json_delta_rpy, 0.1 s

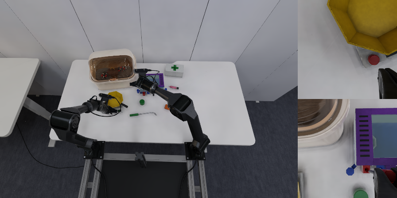R 406 17 162, 49 3 -87, 5 -100 -1, 14. L 248 252 75, 25 -6 -97, -22 -98 0, 0. Camera -175 -42 1079, 45 2 -89, 1 -100 -2

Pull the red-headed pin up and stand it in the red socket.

{"right": {"position": {"x": -0.1, "y": -0.5, "z": -1.6}, "grip": 0.00}, "left": {"grip": 0.01}}
